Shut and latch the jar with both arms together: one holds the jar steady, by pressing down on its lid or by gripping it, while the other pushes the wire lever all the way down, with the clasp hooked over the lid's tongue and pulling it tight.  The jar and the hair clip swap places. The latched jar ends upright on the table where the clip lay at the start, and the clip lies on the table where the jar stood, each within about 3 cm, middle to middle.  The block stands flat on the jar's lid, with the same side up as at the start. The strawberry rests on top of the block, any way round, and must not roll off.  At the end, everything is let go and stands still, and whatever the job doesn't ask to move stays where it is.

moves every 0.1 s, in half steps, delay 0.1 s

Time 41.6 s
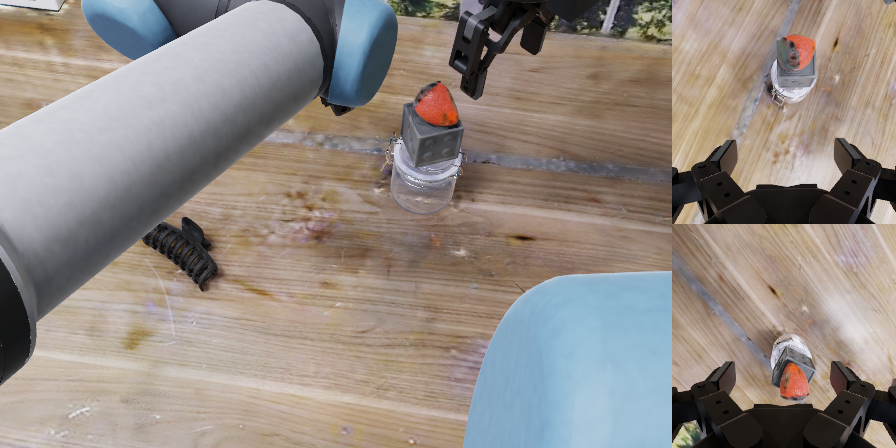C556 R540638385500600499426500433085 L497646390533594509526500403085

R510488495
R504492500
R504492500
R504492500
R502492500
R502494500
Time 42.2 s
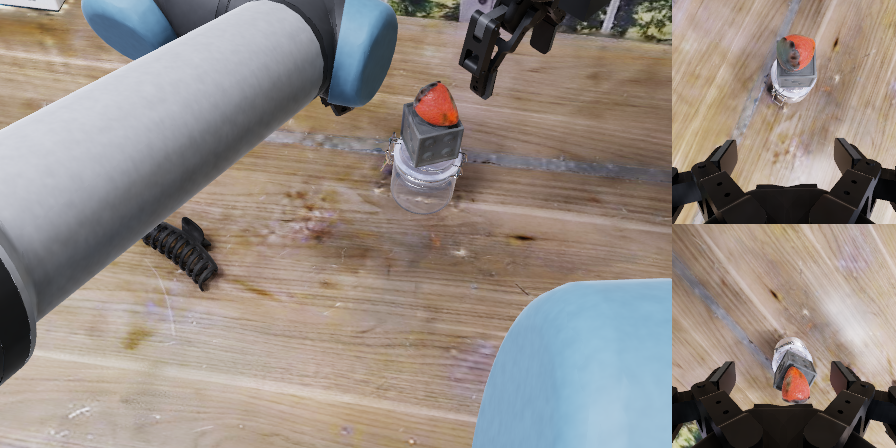C556 R541637384500600500426500433085 L497646390533594509526500403085

R502496500
R502496500
hold
hold
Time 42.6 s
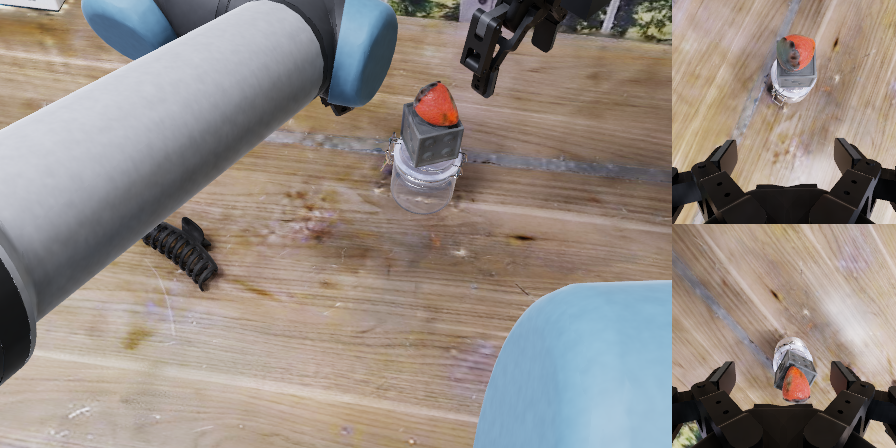C556 R541637384500600500426500433085 L497646390533594509526500403085

hold
hold
hold
hold
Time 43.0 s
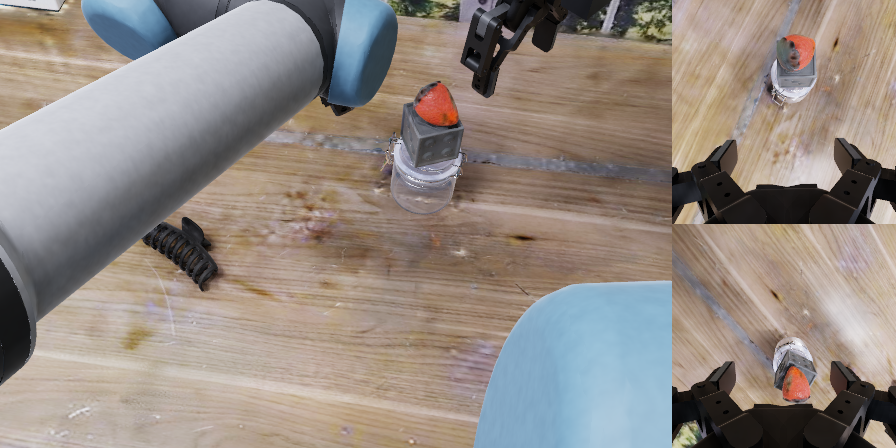C556 R541636384500600500426500433085 L497646390533594509526500403085

hold
hold
hold
hold
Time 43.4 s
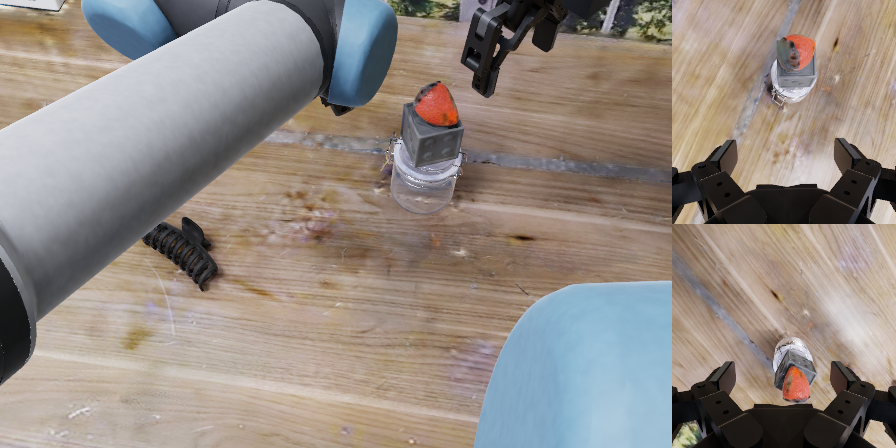C556 R541636384500600500426500433085 L497646390533594509526500403085

hold
hold
hold
hold
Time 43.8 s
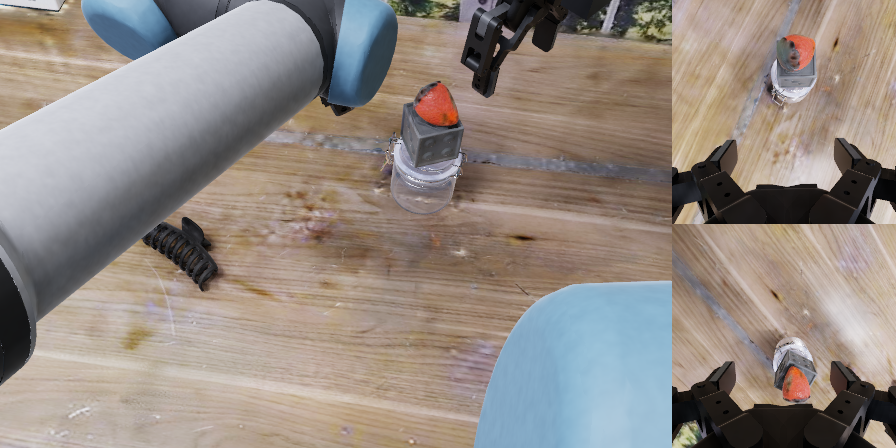C556 R541636384500600500426500433085 L497646390533594509526500403085

done
